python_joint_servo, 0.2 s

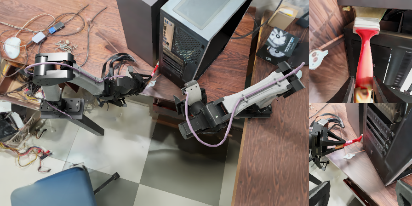R joints 115 100 82 -68 59 86, -5 -117 222, 77 39 -51, 46 -89 0, 74. L joints -84 110 41 43 -29 -108, 125 34 80, 56 -73 -39, 30 -26 92, 20. Camera -287 -6 979, 30 1 -95, 1 -100 -1
right.servo_j([2.004, 1.739, 1.429, -1.194, 1.037, 1.494])
right.gripper.move(0.074)
left.servo_j([-1.471, 1.915, 0.709, 0.743, -0.500, -1.888])
left.gripper.move(0.020)

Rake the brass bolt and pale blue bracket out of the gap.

right.gripper.move(0.075)
left.servo_j([-1.482, 1.914, 0.706, 0.735, -0.523, -1.889])
left.gripper.move(0.000)
